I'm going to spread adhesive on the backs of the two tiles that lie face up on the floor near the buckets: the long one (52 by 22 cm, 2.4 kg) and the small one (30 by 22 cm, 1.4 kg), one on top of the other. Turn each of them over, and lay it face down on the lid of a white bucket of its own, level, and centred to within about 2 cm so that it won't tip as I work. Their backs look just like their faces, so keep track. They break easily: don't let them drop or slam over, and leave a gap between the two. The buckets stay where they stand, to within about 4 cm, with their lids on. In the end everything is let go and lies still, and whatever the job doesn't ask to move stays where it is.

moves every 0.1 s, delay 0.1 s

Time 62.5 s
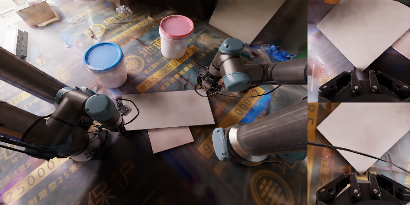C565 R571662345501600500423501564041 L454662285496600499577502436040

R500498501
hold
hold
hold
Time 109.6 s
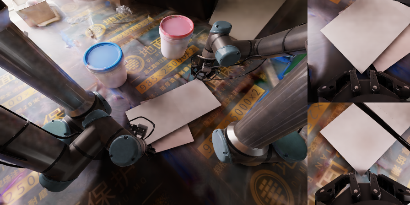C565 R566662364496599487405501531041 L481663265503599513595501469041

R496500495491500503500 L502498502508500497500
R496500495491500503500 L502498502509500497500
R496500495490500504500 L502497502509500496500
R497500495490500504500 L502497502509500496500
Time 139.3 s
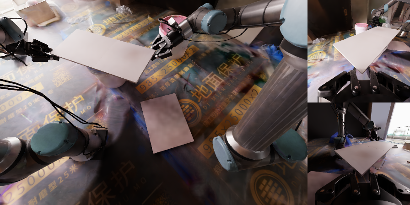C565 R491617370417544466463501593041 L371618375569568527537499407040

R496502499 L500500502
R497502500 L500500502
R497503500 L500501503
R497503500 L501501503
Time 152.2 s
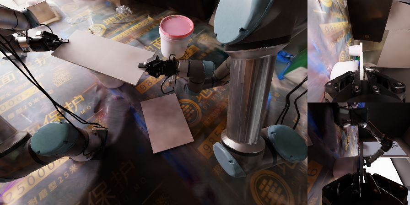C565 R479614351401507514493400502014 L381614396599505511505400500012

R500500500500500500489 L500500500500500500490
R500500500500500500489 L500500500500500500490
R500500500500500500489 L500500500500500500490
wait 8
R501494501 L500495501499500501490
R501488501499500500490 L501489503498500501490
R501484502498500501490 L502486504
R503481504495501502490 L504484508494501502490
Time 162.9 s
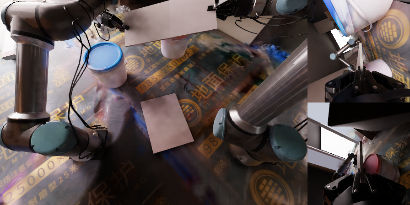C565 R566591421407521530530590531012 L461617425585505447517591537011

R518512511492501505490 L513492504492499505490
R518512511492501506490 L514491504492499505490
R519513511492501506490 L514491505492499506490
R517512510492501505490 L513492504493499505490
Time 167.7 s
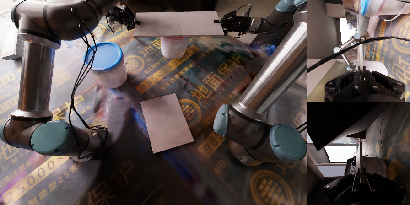C565 R585614432404507527507600498012 L477614431586508449493600504012

R503500499500499500540 L497499501500500501540
R504499499500500500540 L496498501500500500540
R509499498500500500540 L491498504500500500540
R513499496500500500540 L486498507500500500540
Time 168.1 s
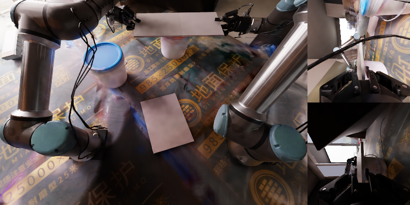C565 R585614432404507527507600498039 L477614431586509449493600504041

R518499495500500500540 L482500509500500500539
R521499494500500500536 L479500511500500500536
R523499494500500500532 L478500511500500500532
R519499495500499500522 L481500509499500500520
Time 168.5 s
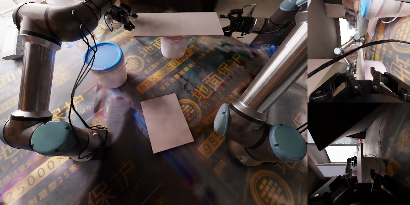C565 R590613431404507527507600498080 L473613433586509449493600505082

R513500490502498499508 L485499501499502502506
R508500485504496497500 L489498494499503503500
R504500480506494496500 L491497487500505505500
R501500477508493495500 L492496483500506506500
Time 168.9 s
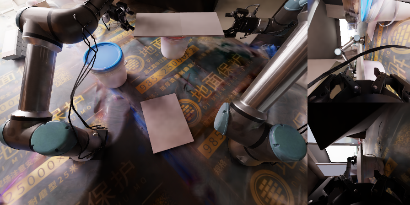C565 R593614428404508526508600499087 L469613434585510448491600505087

R500499480507494496500 L494496484500505505500
R499500479508494496500 L495496482500505506500
R498500478508494496500 L497497481500506506500
R497501477508493495500 L497496479500506507500
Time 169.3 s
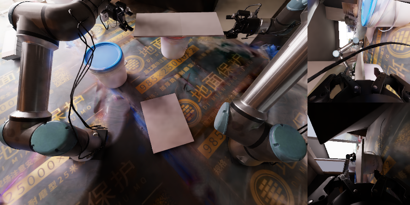C565 R593613424403509522511599505087 L468612430582514444487599505087

R497501475509493495500 L497496477500506507500
R496501475509493495500 L497496476500506508500
R497501479507494496500 L497497480500505506500
R497501479507494496500 L498498480501505507500
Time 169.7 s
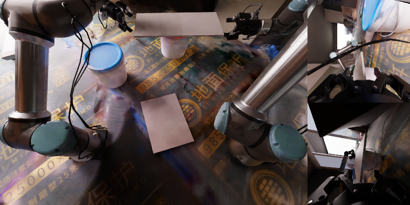C565 R592614418402512517514598513087 L467611425578518440482598507087

R497502479507493495500 L498498479501505507500
R497502477508493495500 L498498478501505508500
R496502476508492495500 L498498476501505508500
R496502475509492495500 L498498475501505509500
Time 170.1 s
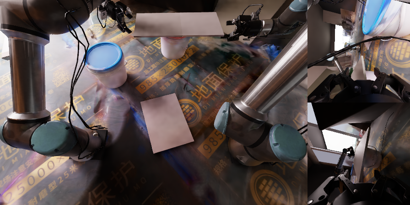C565 R591614414402515513517597519087 L467610420574524437476597508087

R497502479507494495500 L498498479501504507500
R497502480507494495500 L499498479502504507500
R497503480507494495500 L500499479502504507500
R496503479508493495500 L500499477502504508500
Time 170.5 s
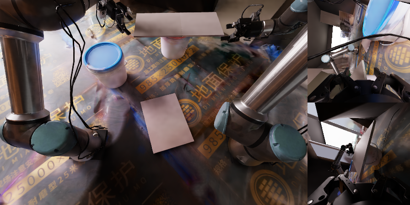C565 R590615408402518508520595526087 L467610415570529435471595511087

R496503477508492495500 L500499476502504509500
R496503477508492495500 L500499475502504509500
R496503479507493496500 L500499478502503508500
R495503480507493496500 L501499478502503508500
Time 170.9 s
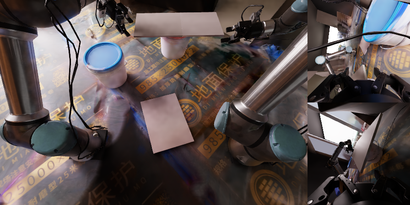C565 R589615403402522503522592534087 L467610409565536433464592514087

R495503480507493496500 L502498478503503507500
R495503480507493496500 L502498477503503508500
R494503479507493495500 L503498476503502508500
R494503479507492495500 L503498475503502508500
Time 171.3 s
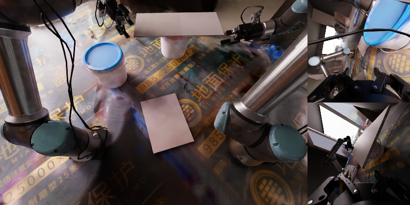C565 R588616398403525499523589540087 L467609404561542433459589518087

R494503480507493495500 L503498476503502508500
R494503480507492495500 L504498476503502508500
R494503481507493496500 L504498476503502507500
R494503481507493496500 L505498476503502507500
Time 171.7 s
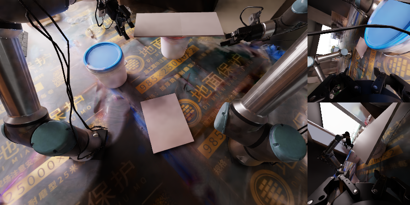C565 R587617394404529496524586545087 L468609399558547433454586520087

R493503482507493496500 L505499475503502507500
R493503482507493496500 L506499475503502507500
R493504482507492496500 L506499475503501507500
R494503484506493496500 L505499479503501506500
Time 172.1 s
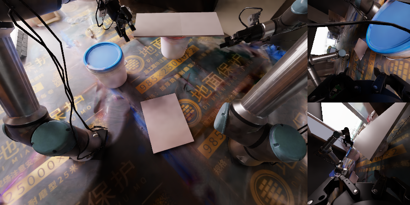C565 R585617390406532492524582551087 L470608393554552433450583524087

R494503485506493496500 L505499479503501506500
R493503486506494496500 L506499479503501505500
R493503486506493496500 L507499478503501506500
R492504485506493496500 L507499477503501506500
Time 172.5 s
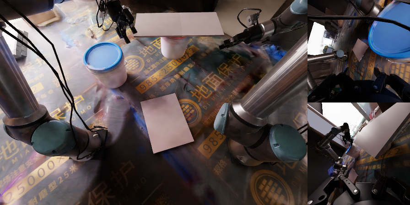C565 R584618387407535489523579557087 L471608388551556435446580526087

R492504485506493496500 L507499477503501506500
R492504485506493496500 L507499477503501506500
R492504486506493496500 L507500478503501505500
R492504486506493496500 L507500477503501505500
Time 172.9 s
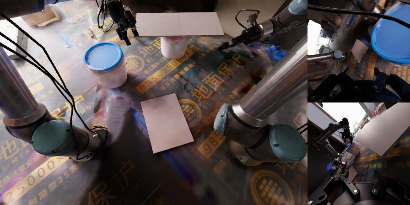C565 R582619383409539485522576562087 L473607383547560436442576529087

R492504487506493497500 L508501477503500505500
R491504487506493497500 L508501477503500505500
R491504487506493497500 L508502477503500505500
R491504487506493496500 L508502477503501505500
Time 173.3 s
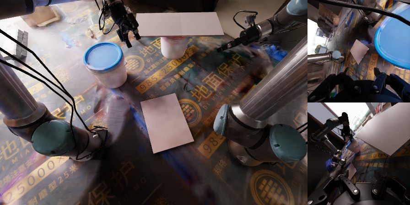C565 R580620380411543482521571567087 L475607377544564438439573532087

R491505488506493496500 L508502476503501505500
R491504488505493496500 L508502477503501505500
R491505489505493496460 L508503477503501505460
R490505489505492496460 L507503477503500505460
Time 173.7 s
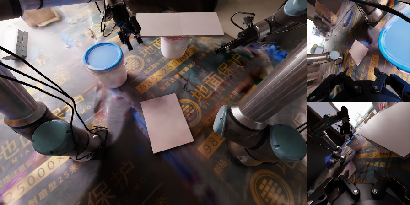C565 R578621378413546480519568571087 L477608372542567439437570534087

R490505489506492496460 L507504477503500505460
R490505489506492496490 L507504477503500505490
R490505489506492497462 L508505477503500505464
R490506489506492497476 L508505477503500505479
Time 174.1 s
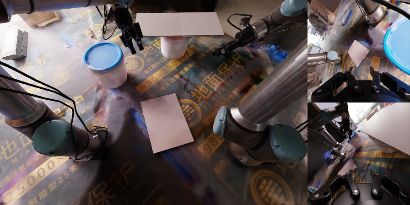C565 R575622375417550476517564575050 L479608366538571441434566536047

R491505490505493497490 L507504480503500505493
R491505491506493497493 L506505480503501505493
R490505491506492497500 L506505479503501505500
R490505491506492496500 L506506478503501505500
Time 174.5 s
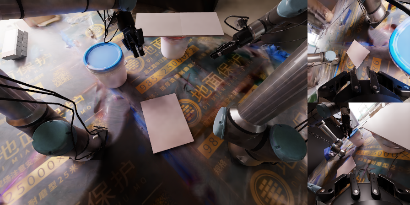C565 R573623373419552474514561578040 L481609361536574443432563538040

R489506491506492496500 L506507477503500505500
R489506491506492496500 L507507477503500505500
R489506491506492496500 L507507477503500505500
R491505492505493497500 L505506482503500504500
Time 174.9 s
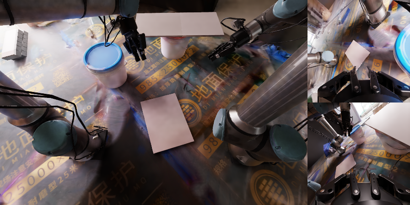C565 R570625371423557471510556582041 L483611356532577445429558540040

R491505492505493497500 L505506482503500504500
R491505492505492497500 L505507481503500504500
R490505492506492497500 L505508480503500504500
R490506492506491497500 L506508478503500504500
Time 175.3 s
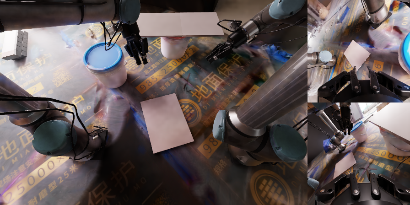C565 R568626370426559469507553585041 L484612352530579447428555542040

R489506491506491497500 L506508478503500505500
R489506491506491496500 L506508477503500505500
R491504493505493497500 L504507482502500504500
R491504493505493497500 L504507482503500504500
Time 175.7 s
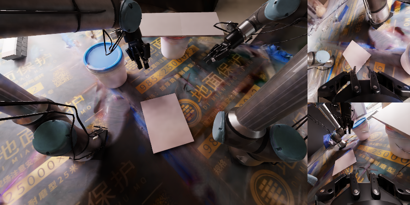C565 R566627368429563467502549587041 L486614347527582449426552543040

R491504493505493497500 L504507482503500504500
R490505493506493497500 L504508481503500504500
R490505492506492497500 L505508479503500504500
R489505492506492496500 L505509478503500504500
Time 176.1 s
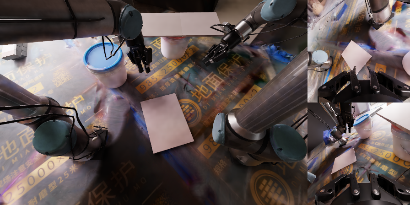C565 R563628366433566466498544590041 L487615342524584451424548545040

R489505492506491496500 L505509478503499504500
R489505492506491496500 L505509478504499504500
R489505492506491496500 L504509478504499504500
R489505492506491496500 L504509477504500504500
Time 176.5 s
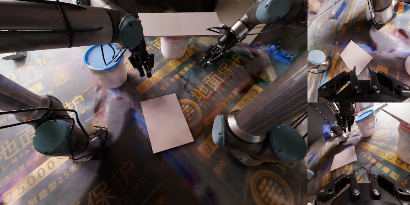C565 R561629365437569464494541591041 L488617337522586454423545546040

R489505492507491496500 L504509477504500504500
R489505492507491496500 L504509477504500504500
R489504492507491496500 L504509478504500504500
R489504492506491496500 L504509478504499504500
